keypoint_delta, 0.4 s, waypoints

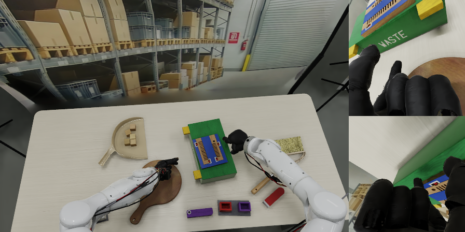R 264 1252 531, -35 93 -11, 33 1 -94, 50, tips 1 -106 208, 8 -168 202, -3 -123 128, 10 -123 116, 29 -121 107. L -6 1279 454, 78 5 63, -10 99 5, 37, tips -9 121 222, -7 165 205, -14 122 126, 0 125 114, 14 123 106. Camera 1369, -1 87 49, 100 1 0

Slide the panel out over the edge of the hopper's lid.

R491499505494497503495497494t500500500i500501500 L516505501504496498497487501t500500500i501499500
